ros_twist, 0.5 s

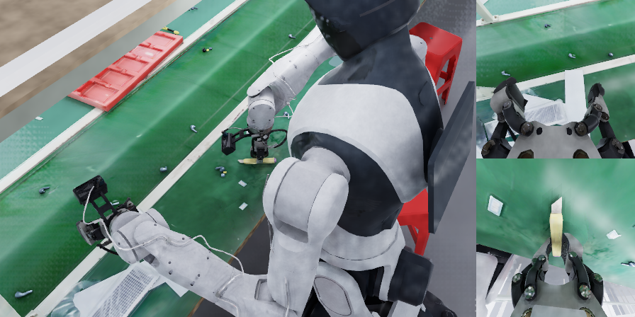R 319 -150 19, 0 0 -100, 58 -81 0, 18. L 463 358 192, 80 -19 -57, -24 -97 -1, 120. Camera -159 694 1102, 37 -56 -74, -83 -55 0

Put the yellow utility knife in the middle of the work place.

right_twist: {linear: {x: 0.001, y: -0.001, z: -0.001}, angular: {x: 0.00, y: 0.00, z: 0.00}}
right_gripper: {position: 0.000}
left_twist: {linear: {x: 0.000, y: 0.000, z: 0.000}, angular: {x: 0.00, y: 0.00, z: 0.00}}
left_gripper: {position: 0.120}
